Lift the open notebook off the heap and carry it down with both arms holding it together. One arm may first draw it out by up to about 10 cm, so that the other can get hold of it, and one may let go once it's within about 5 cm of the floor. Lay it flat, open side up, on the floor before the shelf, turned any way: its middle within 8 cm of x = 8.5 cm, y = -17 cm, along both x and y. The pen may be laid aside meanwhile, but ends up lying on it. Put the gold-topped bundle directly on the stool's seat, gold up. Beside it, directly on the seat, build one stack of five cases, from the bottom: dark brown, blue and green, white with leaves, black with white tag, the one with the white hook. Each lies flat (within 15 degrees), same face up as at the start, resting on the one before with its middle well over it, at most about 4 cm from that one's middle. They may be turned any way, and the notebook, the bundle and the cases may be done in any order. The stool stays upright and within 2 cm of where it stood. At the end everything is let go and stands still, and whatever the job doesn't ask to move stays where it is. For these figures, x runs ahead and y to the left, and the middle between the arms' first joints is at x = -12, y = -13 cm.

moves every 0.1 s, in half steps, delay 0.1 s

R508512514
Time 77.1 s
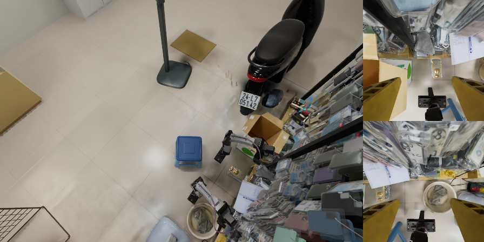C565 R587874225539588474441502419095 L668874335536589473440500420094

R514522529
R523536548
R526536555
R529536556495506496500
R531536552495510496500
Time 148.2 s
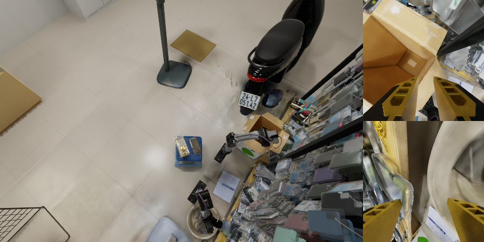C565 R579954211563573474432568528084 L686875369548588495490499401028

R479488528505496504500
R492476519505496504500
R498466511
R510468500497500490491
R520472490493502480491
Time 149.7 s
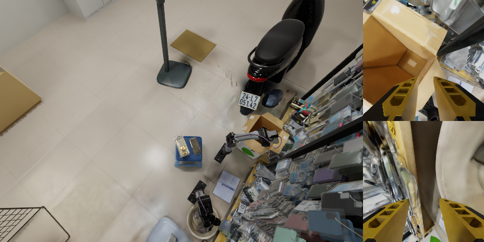C565 R584951212580550466459586530056 L686875369548588495490499401028

R528462477482502473495
R524466482485500476500
R520470487487500482500
R516468488488498487500
R514472492488498491500
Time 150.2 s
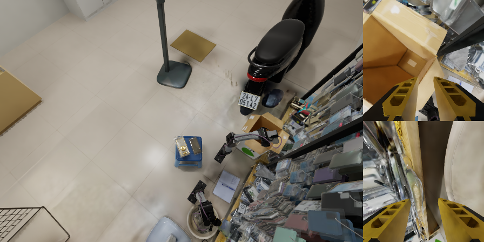C565 R586948210583540461469591526051 L686875369548588495490499401028

R509480496492498493500
R509486498495496494500
R506490501
R504496502
hold
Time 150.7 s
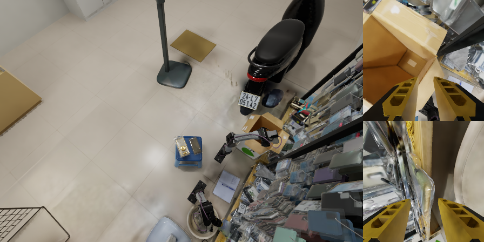C565 R587946209585536461471593523051 L686875369548588495490499401028

hold
hold
hold
R506504495
R511506492
R516506488498502501494
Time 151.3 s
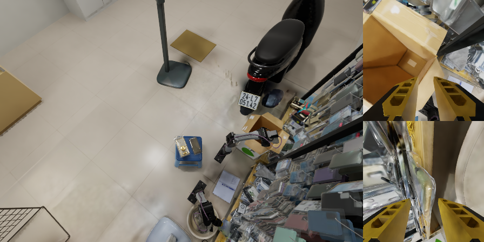C565 R588947210586536463471593524051 L686875369548588495490499401028

R517504482498504501494
R510502480497506502500
R503502480497506502500
R498500484497506502493
R496500485497506502493
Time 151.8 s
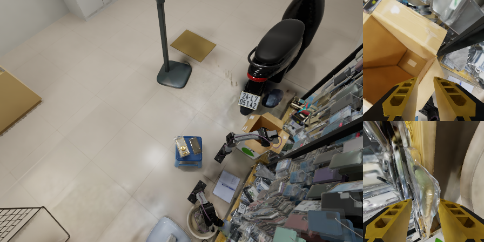C565 R591947209586536464471593523043 L686875369548588495490499401028

R496500485497506502486
R498500487497506502486
R497498490498506501486
R498498494498504501486
R499498496500502500487
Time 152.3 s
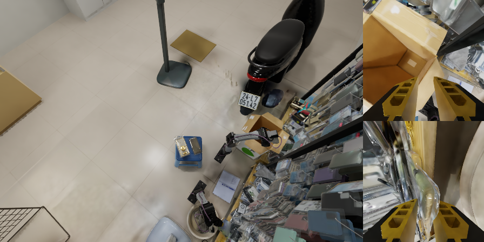C565 R591947208585536462471593523020 L686875369548588495490499401028

R499500498500500500488
R486504511507502502489
R471508524511502504490
R462512539515502506491
R453518548519502508492
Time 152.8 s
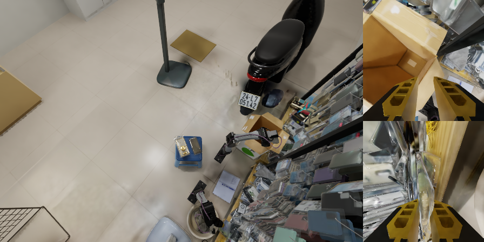C565 R590940207587528460475596514013 L686875369548588495490499401028

R453516550520502510492
R453510550521500512495
R454502549521500512495
R456492548520500513490
R459476546518500511490
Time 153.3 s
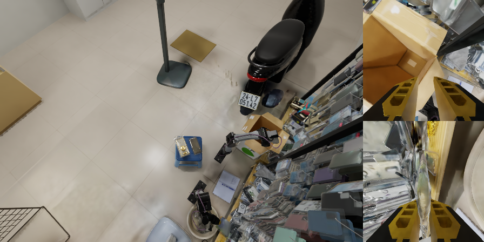C565 R582935213586533460473594519011 L686875369548588495490499401028

R461462542514498509490
R464454542514498509490
R472444543515492506490
R478430544515490504490
R481420544510486500490
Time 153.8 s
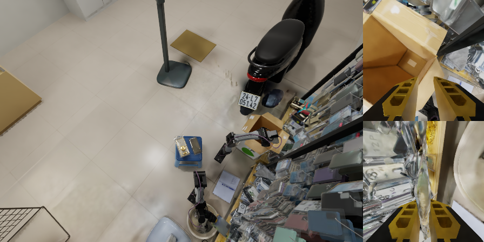C565 R573926217580542457466590526011 L686875369548588495490499401028

R493438538508486497490
R502472536509486496490
R510496533510488493490
R508492521502490493490
R508484511495490494490
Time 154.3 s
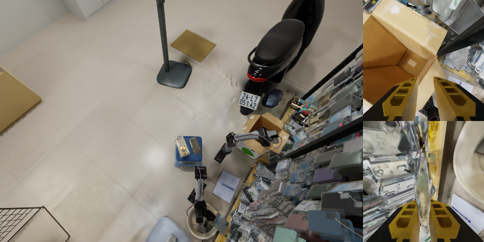C565 R571920221580545460465589530011 L686875369548588495490499401028

R509482508494490495490
R508482504494492495490
R504484499494496495490
R502486496495498496490
R499490496
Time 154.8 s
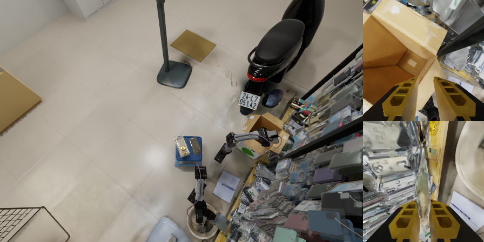C565 R573919222583543463466590528011 L686875369548588495490499401028

R499494496
R499496496
hold
hold
hold
R510492513498490501490
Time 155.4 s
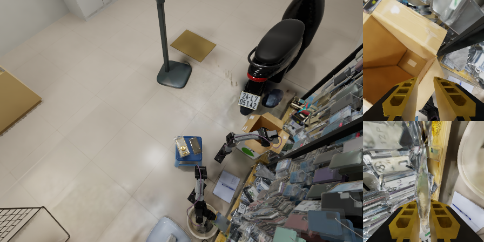C565 R573918222583542463466590527011 L686875369548588495490499401028

R519482528500480503490
R531472552501466502490
R541468572504456502490
R545470586507450502490
R545472594510450503490
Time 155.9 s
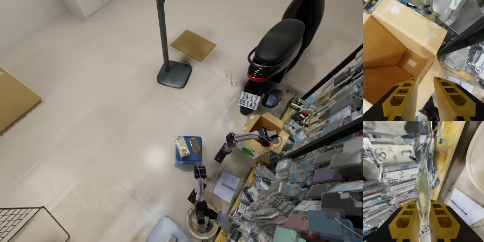C565 R578910228588542477461591515011 L686875369548588495490499401028

R544472595511450504490
R540472597512450503490
R536472598514450505490
R532474599512450506490
R524478602512448506490
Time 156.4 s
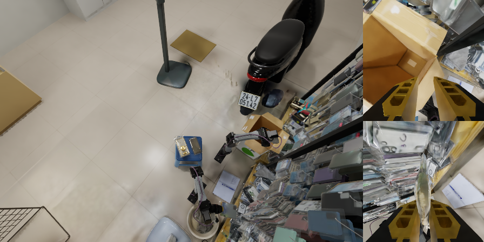C565 R587902243590544506456590500011 L686875369548588495490499401028

R518478604512448506490
R511480604512450506490
R506480608512448506490
R499482608511450504490
R494482609511450504490
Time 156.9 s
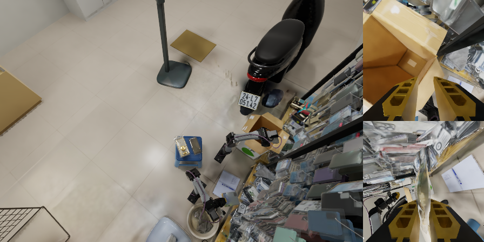C565 R591897261581546536456588485011 L686875369548588495490499401028

R490484607511452504490
R488484607510452507490
R485484604510452507490
R484484602508452507490
R479484598508454507490
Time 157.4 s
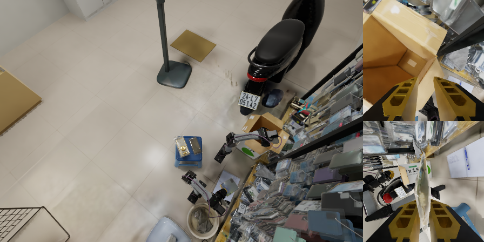C565 R591894280563547562464588470011 L686875369548588495490499401028

R475486596507456510490
R470488593508460511490
R464490589507462510490
R460494583506464511490
R456496578504466509490
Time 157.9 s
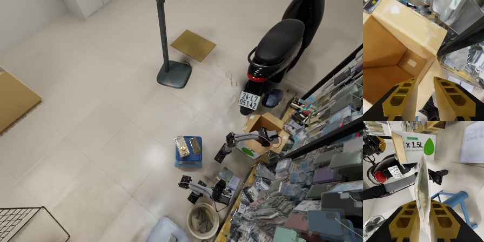C565 R586891300540546579475589461011 L686875369548588495490499401028

R451498574504470509490
R446502571502472509490
R438510567503476510490
R437522562501478514490
R439526556499482516490
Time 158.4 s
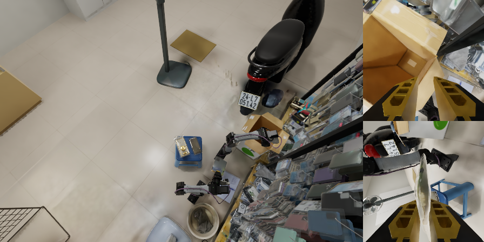C565 R574888316519543588488590459011 L686875369548588495490499401028

R444524555498482514490
R449524556497484512490
R452524556496486511490
R455522556496488508490
R460522557498490507490
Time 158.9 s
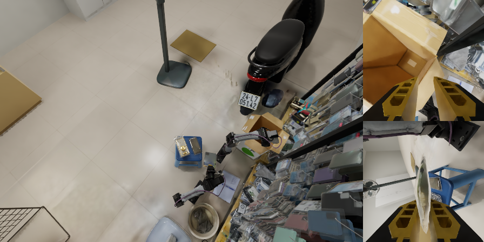C565 R558888328497542591496591458011 L686875369548588495490499401028

R466522558496490505490
R470522563498490504490
R472522569500490503490
R474526572501490502490
R480530577501488502490
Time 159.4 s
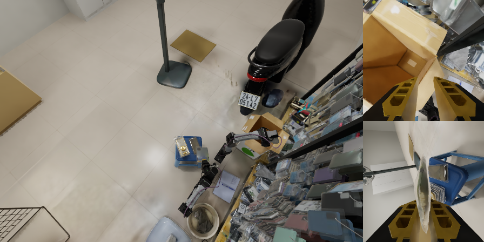C565 R546891340478541588502591458011 L686875369548588495490499401028

R484530582504486499490
R487530582507486500490
R485532584509482498490
R484528585513480498490
R481524584516478498490
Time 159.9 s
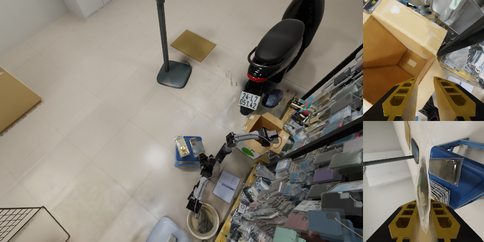C565 R541898356464542583506590457011 L686875369548588495490499401028

R478522577518476497490
R478522571518476497490
R486528551518482497490
R491534532516490495490
R495532516515494494490
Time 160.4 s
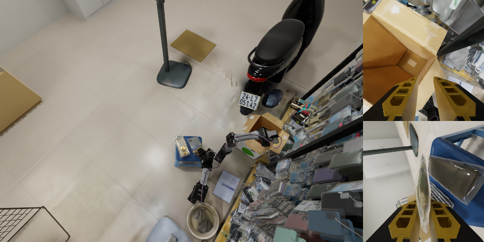C565 R539907368453537580509592462011 L686875369548588495490499401028

R494542505511496494490
R493546500505498496490
R493542498
R493530498
R493520498
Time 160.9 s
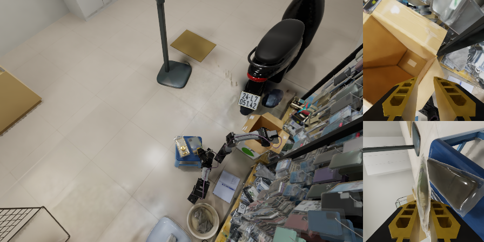C565 R538912369453535581511593466011 L686875369548588495490499401028

R495518496
R494520495
R492524493497500500514
R492526493497500500514
R494532492488500497515
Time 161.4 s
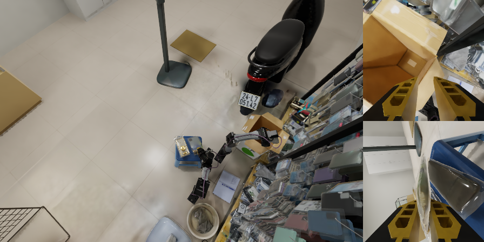C565 R539912370453533582512594469023 L686875369548588495490499401028

R493538490478500494500
R493544490466502488505
R498544494461504484500
R503544490456506481500
R507550482450508480500
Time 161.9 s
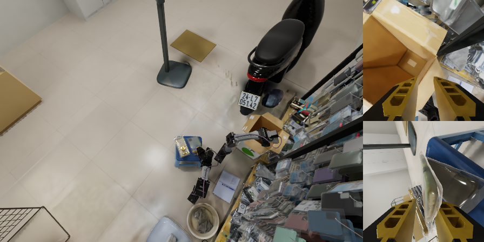C565 R537913370454545577517589458030 L686875369548588495490499401028

R509556476447508480500
R510560470447508480500
R513558458454508482505
R514554449462508486505
R515546444472506489500
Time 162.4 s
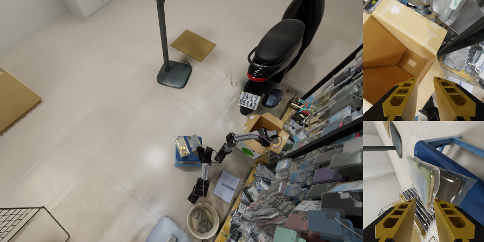C565 R538918368460564566523576440034 L686875369548588495490499401028

R518534444478504491500
R518524444486502491500
R518522441488502491500
R512500446490494487505
R505478454494486482505
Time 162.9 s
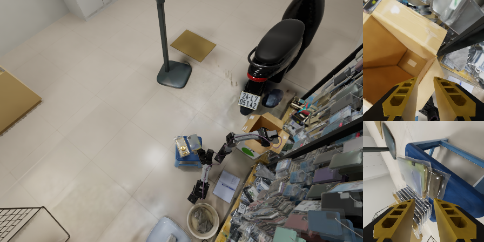C565 R541918362463568564527573437036 L686875369548588495490499401028

R501454462496480478508
R503436470501476474506
R504458472498482481500
R501492472492490489500
R497518470486496495500
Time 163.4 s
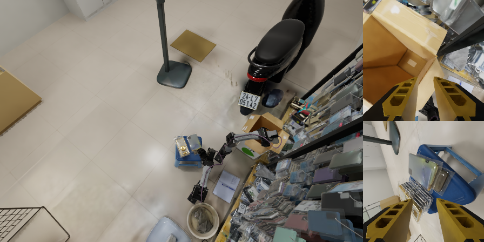C565 R542906360464568563542573446044 L686875369548588495490499401028

R496522475486498498500
R498518481490500497500
R501516484492502499500
R500512487493502498500
R502510489493502498500
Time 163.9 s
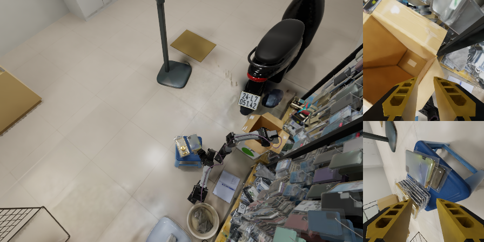C565 R542907357463571560543570444044 L686875369548588495490499401028

R501508492
R502506496
hold
hold
hold
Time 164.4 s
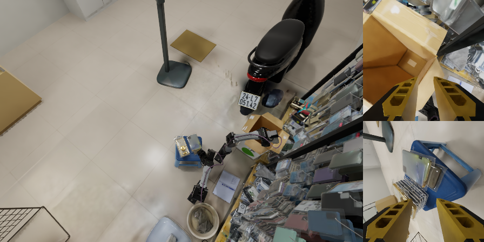C565 R542908356464573559543569442044 L686875369548588495490499401028

hold
R510500483502508496507
R520500467503516490507
R535498446504528485515
R547494440504536482511
R554498435501542482516
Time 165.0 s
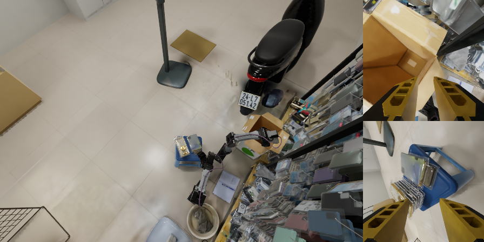C565 R545907349475573564543568440061 L686875369548588495490499401028

R557504432498544481511
R560508430497546482515
R562510429494546482509
R566510431492548483512
R567512432491546482507
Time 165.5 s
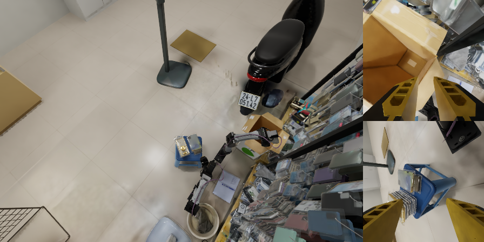C565 R556906335504572569536564432084 L686875369548588495490499401028

R571514434488546484508
R574516435488546484505
R577512440487546482505
R578516441484544482500
R579512446482542483500
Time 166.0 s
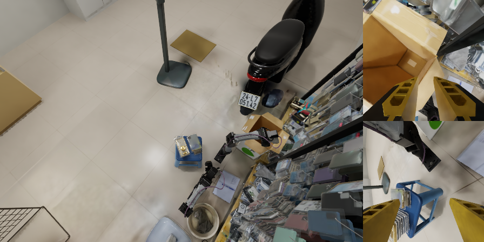C565 R570907323532573561521557421093 L686875369548588495490499401028

R583510448481542482500
R586510451481542482500
R590510453481542482500
R595510456481542482500
R596508458481542482500
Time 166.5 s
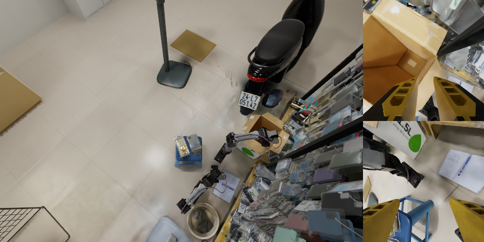C565 R584909313552575541503546411093 L686875369548588495490499401028

R597506460482542483500
R598504461481542484500
R601502462482544486500
R604496465482544486500
R608486467484546485500
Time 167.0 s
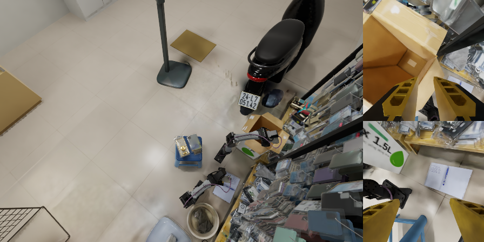C565 R599917305559580514482529406093 L686875369548588495490499401028

R609484468484546485500
R607484470485548486500
R606490468483548490500
R603496468482550493500
R601500464481550494500
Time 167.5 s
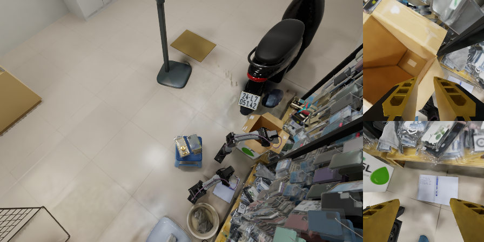C565 R617919300559580488460516410093 L686875369548588495490499401028

R595504464479550496500
R590508460477550500500
R585512456474550502500
R581514454474550502500
R576516451472550503500
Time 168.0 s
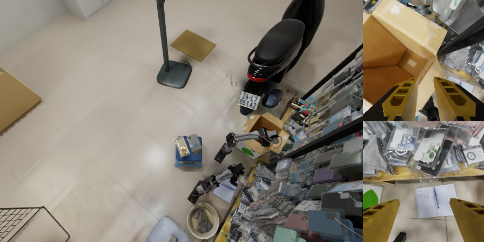C565 R636922296551578464437504422093 L686875369548588495490499401028

R573518450472550506500
R567518450470548507500
R554520449473544508500
R531516454476534508500
R518516454479526508500
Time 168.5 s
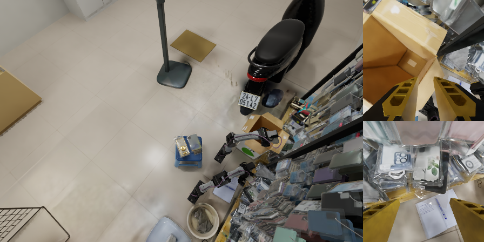C565 R652926291537574445420495440093 L686875369548588495490499401028

R512512456482520506500
R513514458484516505500
R513516460485514504500
R508514471487512502500
R508514474488510501500
